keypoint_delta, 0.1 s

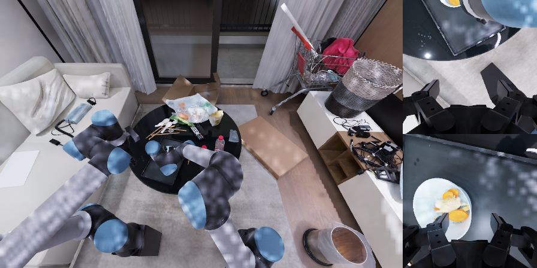R -253 926 518, 1 95 30, -4 30 -95, 61. L -374 691 390, -1 100 -4, 70 -2 -71, 85. Camera 1000, -1 78 62, 100 1 0

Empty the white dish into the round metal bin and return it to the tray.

R501509502498507475501492525
